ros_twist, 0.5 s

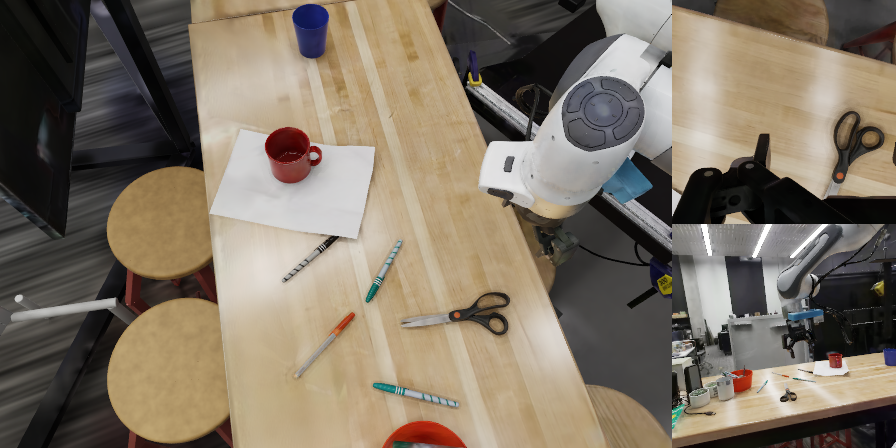R 416 64 192, -20 -2 -98, 28 96 -7, 88. Camera 863 129 896, -30 -33 -89, -74 67 0

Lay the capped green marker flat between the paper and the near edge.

twist: {linear: {x: 0.237, y: 0.044, z: -0.066}, angular: {x: 0.00, y: -0.23, z: -0.61}}
gripper: {position: 0.088}
